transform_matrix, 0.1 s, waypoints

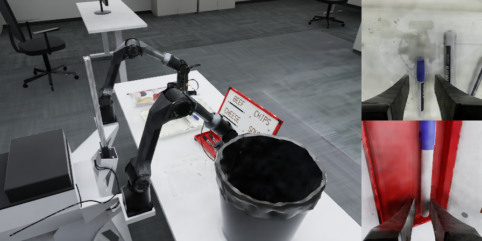R 427 -277 30, 42 1 -91, 90 13 42, 22. L 368 210 59, -2 0 -100, 100 7 -2, 35. Camera -132 -993 840, 32 77 -55, 92 -38 -1
right matrix: -0.121 0.900 0.420 0.427 0.992 0.129 0.009 -0.277 -0.046 0.417 -0.908 0.030; gripper: 0.022
left matrix: -0.067 0.997 -0.023 0.368 0.998 0.067 -0.001 0.210 0.001 -0.023 -1.000 0.059; gripper: 0.035

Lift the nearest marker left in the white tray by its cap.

right matrix: -0.117 0.902 0.416 0.400 0.992 0.127 0.004 -0.280 -0.050 0.413 -0.909 0.085; gripper: 0.032
left matrix: -0.068 0.997 -0.024 0.367 0.998 0.068 0.003 0.210 0.004 -0.023 -1.000 0.058; gripper: 0.036
